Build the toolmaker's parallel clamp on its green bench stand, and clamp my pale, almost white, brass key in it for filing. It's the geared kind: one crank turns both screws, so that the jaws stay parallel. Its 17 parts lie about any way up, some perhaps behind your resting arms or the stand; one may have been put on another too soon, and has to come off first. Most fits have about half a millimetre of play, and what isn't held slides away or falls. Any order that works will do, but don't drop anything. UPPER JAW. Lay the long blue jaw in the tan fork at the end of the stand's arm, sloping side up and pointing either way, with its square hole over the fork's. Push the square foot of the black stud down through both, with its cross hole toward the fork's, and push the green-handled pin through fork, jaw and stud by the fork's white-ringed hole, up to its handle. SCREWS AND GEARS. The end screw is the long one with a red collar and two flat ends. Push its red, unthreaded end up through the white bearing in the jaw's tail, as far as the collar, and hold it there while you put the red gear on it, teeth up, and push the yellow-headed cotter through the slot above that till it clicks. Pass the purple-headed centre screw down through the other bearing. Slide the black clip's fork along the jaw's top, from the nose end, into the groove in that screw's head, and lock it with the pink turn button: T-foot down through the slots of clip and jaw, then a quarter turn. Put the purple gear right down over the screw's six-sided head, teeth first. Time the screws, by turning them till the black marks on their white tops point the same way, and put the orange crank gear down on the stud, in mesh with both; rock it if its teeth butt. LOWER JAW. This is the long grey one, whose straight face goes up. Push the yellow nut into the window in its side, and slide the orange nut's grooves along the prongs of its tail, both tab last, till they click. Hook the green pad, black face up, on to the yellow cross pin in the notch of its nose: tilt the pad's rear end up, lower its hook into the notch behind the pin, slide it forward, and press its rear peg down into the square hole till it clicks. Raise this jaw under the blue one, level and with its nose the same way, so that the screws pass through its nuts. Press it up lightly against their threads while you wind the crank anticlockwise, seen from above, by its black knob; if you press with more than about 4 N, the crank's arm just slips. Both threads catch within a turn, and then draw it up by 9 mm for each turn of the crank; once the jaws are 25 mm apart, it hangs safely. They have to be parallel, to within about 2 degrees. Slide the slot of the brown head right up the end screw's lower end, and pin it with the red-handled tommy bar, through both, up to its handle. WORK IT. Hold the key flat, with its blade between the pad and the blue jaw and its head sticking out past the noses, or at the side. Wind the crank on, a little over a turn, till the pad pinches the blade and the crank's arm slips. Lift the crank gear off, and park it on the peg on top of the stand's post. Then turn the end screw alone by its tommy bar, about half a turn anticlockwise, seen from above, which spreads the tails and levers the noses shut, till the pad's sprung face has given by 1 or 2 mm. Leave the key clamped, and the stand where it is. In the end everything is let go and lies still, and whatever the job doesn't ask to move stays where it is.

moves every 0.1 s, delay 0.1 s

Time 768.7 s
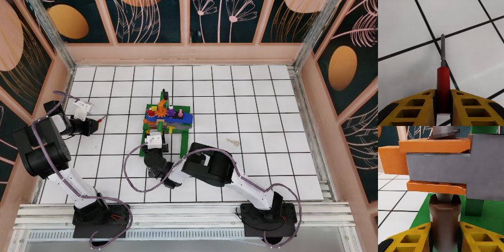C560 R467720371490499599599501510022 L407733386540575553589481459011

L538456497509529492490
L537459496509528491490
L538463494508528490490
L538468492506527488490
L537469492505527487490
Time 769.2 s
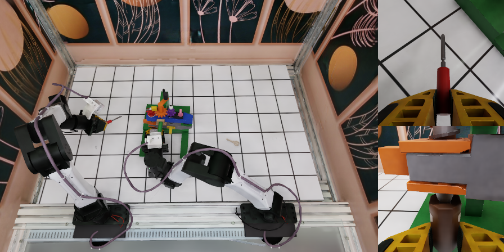C560 R467720371490499599599502510022 L420726381560572535570475433011

L535468492505526486490
L534467493505525486490
L532467492505524485490
L531468491504524485490
L525470493504519486490
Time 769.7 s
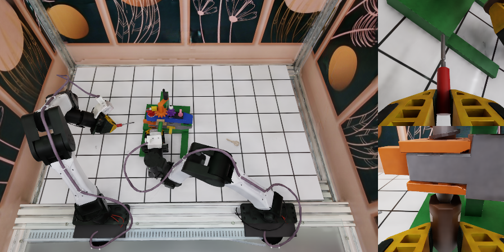C560 R467720371490499599599502510022 L432722375575566510541466416011

L520471495504515487490
L515472497504512487490
L513472499504511488490
L517477501504508489490
L519481501504506490490
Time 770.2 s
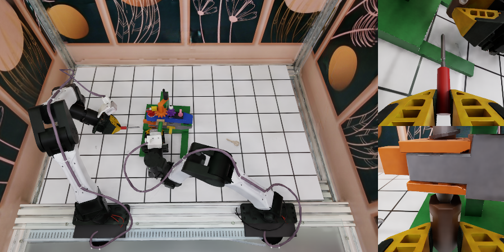C560 R467720371490499599599502510022 L437720371580559492519461410011

L519483503504503491490
L516485505504501492490
L514486506504500492490
L514487506503499492490
L513487506503499492490
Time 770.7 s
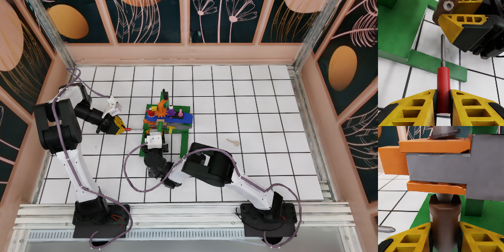C560 R467720371490499599599502510022 L442719370581557486511461409011

L513488506502499492490
L513489505502499493490
L511488506502498493490
L509487506503497493490
L507487507503497493490
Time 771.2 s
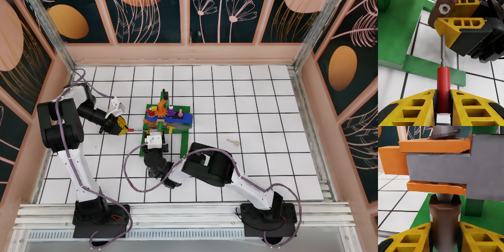C560 R467720371490499599599502510022 L444720369581556483508460409011

L506487507503497493490
L506487507503497493490
L506487507503497493490
L505488507503497494490
L504490505502497496490
L502492504501498497490
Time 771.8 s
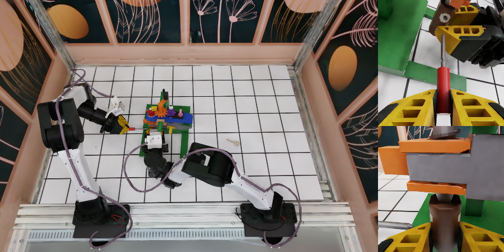C560 R467720371490499599599502510022 L445718370583553485508461408011

L501494502
L500495502
L499497502
L499498502
L499498501
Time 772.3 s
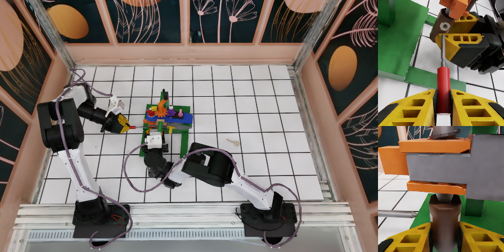C560 R467720371490499599599502510022 L446717371585551486508461408011

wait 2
L501499501501501500490
L502499501501502500490
L504499501501503499490
L506500500500504499490
L507502500499505498490
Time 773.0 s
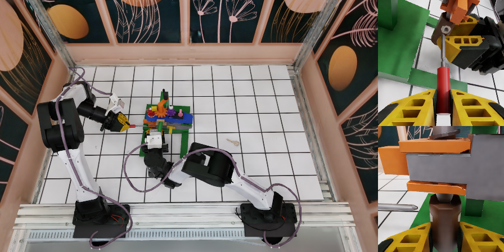C560 R467720371490499599599502510022 L446716372585551486507463407011

L507504500499505498490
L505506499498503498490
L504506497497502498490
L503505498497501498490
L502506498
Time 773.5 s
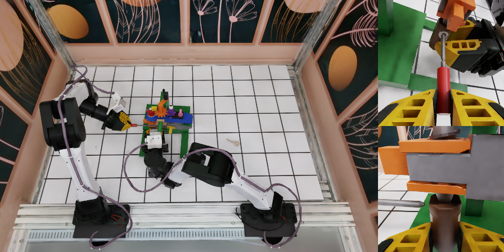C560 R467720371490499599599502510022 L448715372585550484503464407011

L502506499
L502506499
L502505499
L502502499
L501501500
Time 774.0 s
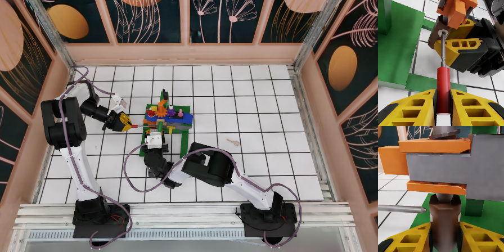C560 R467720371490499599599502510022 L448716372585549482502462407011

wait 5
L499500498500498500490
L498500497500495500490
L498500496500494500490
L498500495501492500490
L497497500504493501490
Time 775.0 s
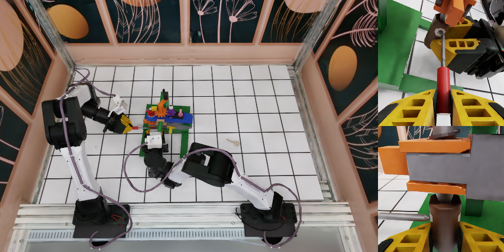C560 R467720371490499599599502510022 L449717370587547481503458409011

L497494503506495501490
L498494505506496502490
L500495504506497502490
L502495504505497502490
L502496505506497502490
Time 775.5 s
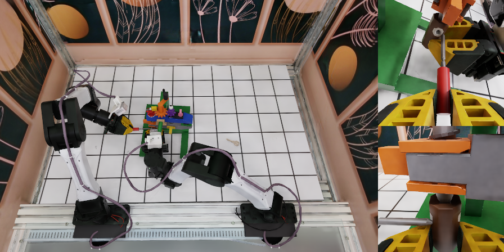C560 R467720371490499599599502510022 L450717369587546483505457410011

L503496505506497501490
L504496506507498501490
L504495506507498501490
L504495506507498501490
L503495506507498501490
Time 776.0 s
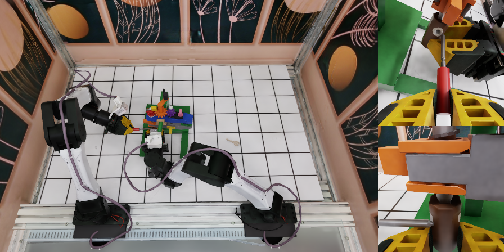C560 R467720371490499599599501510022 L450718369587546483506457410011

L503495506507498501490
L503495506507498501490
L503495506507498501490
L502495506507498501490
L502496506505498500490
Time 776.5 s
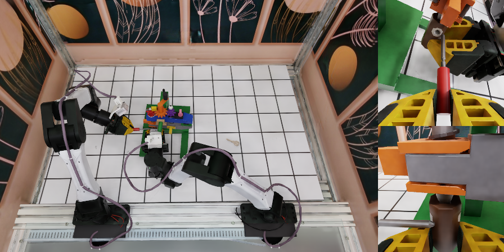C560 R467720372490499600600501510022 L450717369586548484507459409011

L502497506504498499490
L502497506503498498490
L501497505502498498490
L501497505502498498490
L501498505502498498490
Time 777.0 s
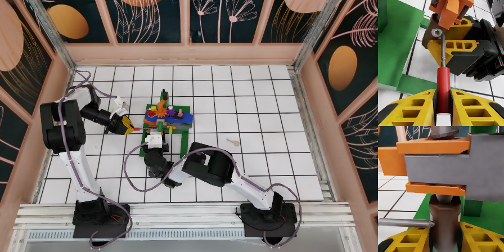C560 R468721372490499600600501510022 L451717369585550485507460408011

L498497505502498498490
L495498505502498498490
L494498505502498498490
L492497505502498498490
L490497505502498498490
L490497504502499498490
L490497504502499498490
L490498504502499498490
L491498503
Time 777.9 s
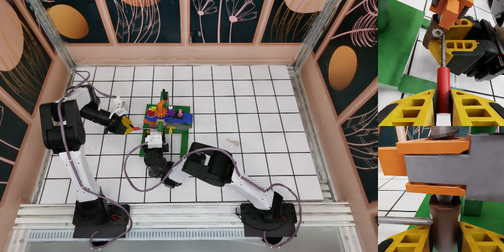C560 R468721372490499600600501510022 L450717369586549486507462408011

L492498503
L492498503
L492498503
L493499502
L495502498
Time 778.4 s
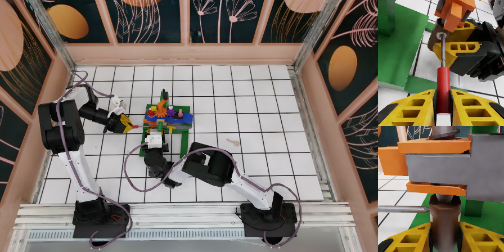C560 R467720372490499599599501510022 L449715371587548490508465407011

L498506492495502501490
L499507491494502501490
L499507493495501502490
L499506494496501502490
L498504495497501502490
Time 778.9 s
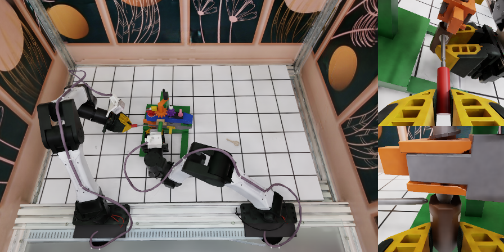C560 R467720371489499599599502511022 L448715371588547490508464407011

L499504495497501502490
L499504496
L499503498
L500502498
L500502499
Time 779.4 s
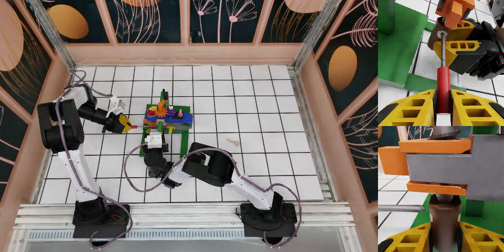C560 R467720371489499599599502511022 L448716370587548488508463407011

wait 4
L502500500
L503500500
L504500500
L505500501
L505500502
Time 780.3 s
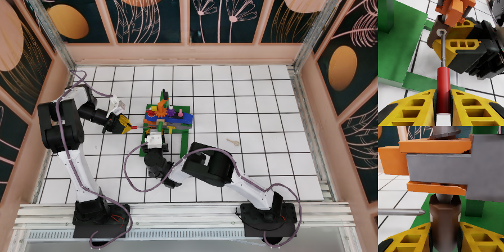C560 R467720371489499599599502511022 L448716370587548488508461408011

L505500503
L506500503
L507499503503501500490
L508499504504501500490
L509499504504501500490
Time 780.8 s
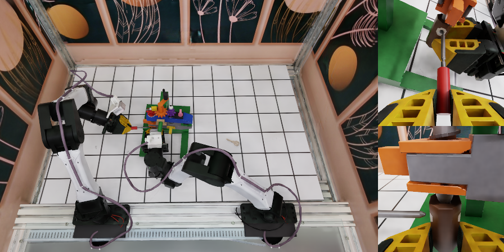C560 R467720371489499599599502511022 L448716369587548487509459409011

L508499505504501500490
L507499506505501500490
L506498507506501500490
L505498507506501500490
L506498507506501500490
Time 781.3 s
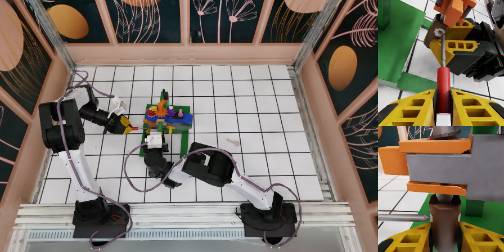C560 R467720371489499599599502511022 L449717369587548486509457410011

L506498507506501500490
L505498506506501500490
L504498506506501499490
L504497505505501499490
L503497504504500499490
L503496503503500499490
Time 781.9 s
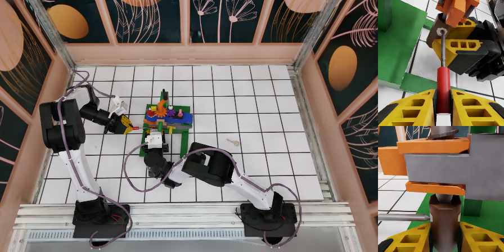C560 R468721372491499600600501509022 L450717370586549487509460409011

R498499499 L503496503503500499490
L503496502
L503496502
L501496502
L499496502
L498496502
L497496502
L497496502
L497496502
L497496502
L497496502
L497496502
L497496502
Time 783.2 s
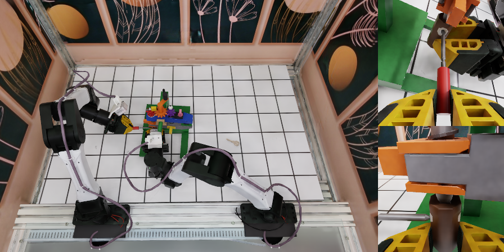C560 R468721372491499600600501509022 L450717370586549487508461408011

L497496501
L498497500
L499498498
L499498498
L499498498
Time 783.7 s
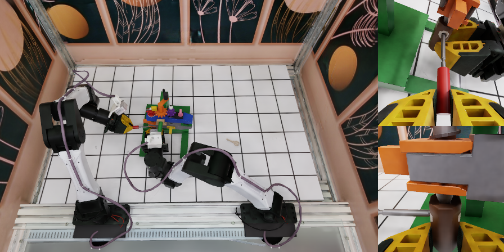C560 R467720371489499599599501511022 L450717371587548488507464407011

L499499499
hold
hold
hold
hold
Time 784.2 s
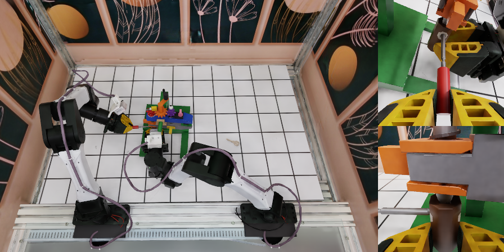C560 R467720371489499599599502511022 L449716371587548487507463408012

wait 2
L502499500
L505499499500500499490
L507499500
L508499500
L509499500
L510499500
L512499501
L513499501
L514499501
L515498501
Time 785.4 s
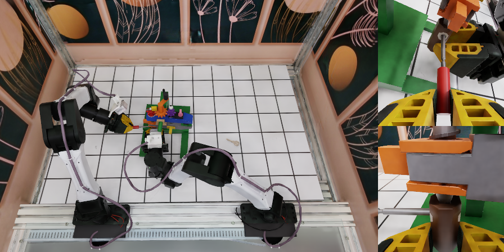C560 R467720371489499599599502511022 L450716370587548487508460409012

L515498501503500498490
L514498501503500498490
L514497501503500498490
L514497501503500498490
L514497501504500498490
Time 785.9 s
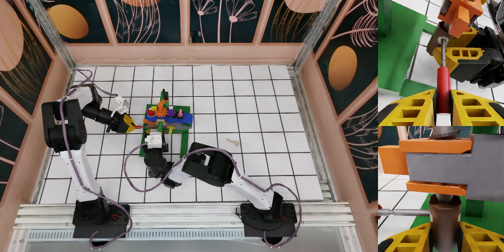C560 R467720371489499599599502511022 L452717371587548486508459409012

L512497501504500498490
L508498501505500499490
L505499502505500500490
L504499502505500500490
L505499502505500500490
L505499502505500500490
L505499502505500500490
L505499502505500500490
L505499502505500500490
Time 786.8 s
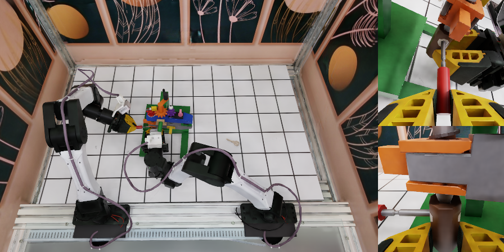C560 R467720371490499599599502510022 L453717371587547486508458409012

L504499502505500500490
L504499502504500500490
L503499502
L502499501
hold
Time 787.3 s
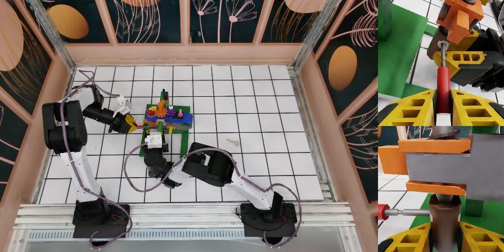C560 R467720371490499599599501510022 L454717371586549488509462408012

hold
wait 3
L503498500500500498490
L506497500
L507496499
L509496500
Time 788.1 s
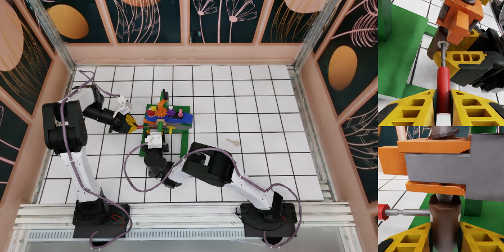C560 R467720372490499600600501510022 L454717371587549488509462408012

L511496500
L510496500
L511496500
L513496500500501497490
L513496500500501497490
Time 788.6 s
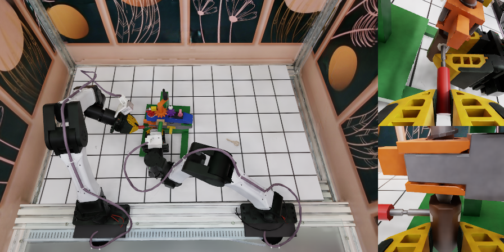C560 R468721372491499600600501509022 L455717371586549489510462408012

L515496500500502497490
L518496501501502497490
L500500500500500500490
hold
hold
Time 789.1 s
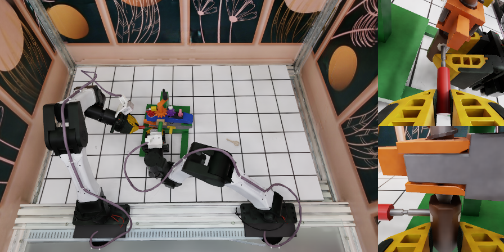C560 R468721372491499600600501509022 L455717371586550489510462408011

hold
L498502497499501501490
L494504494497501503490
L495505494499501503490
L496506493500502504490
L497506496504502504490
L497506498506501504490
L498503499501501502490
L500500499496501501490
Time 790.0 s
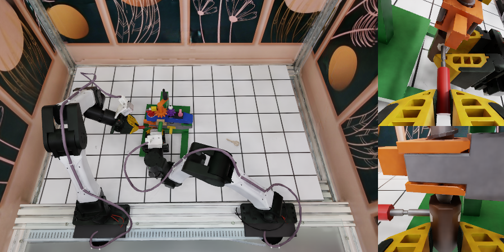C560 R468721372491499600600501509022 L455717371586551492511467406011

L501500496489501500490
L502499494484501500490
L502502492482501500490
L502505489482502501490
L501507491490502502490
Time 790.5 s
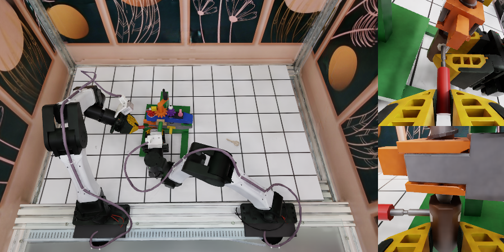C560 R468721372490499600599502510022 L455717371586550489511462408011

L501509493495503503490
L501508496501502503490
L502507500507502503490
L503504500508501502490
L505501500506501501490
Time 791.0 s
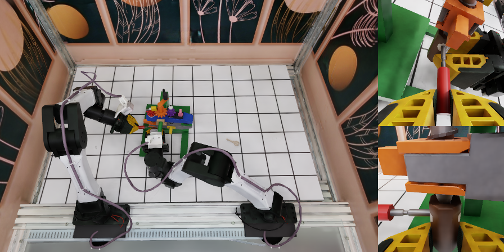C560 R468721372490499600600502510022 L455717371586551491511465407011

L505502498498501500490
L506502495491502500490
L506503495490502501490
L506504496490502501490
L505505496490502501490
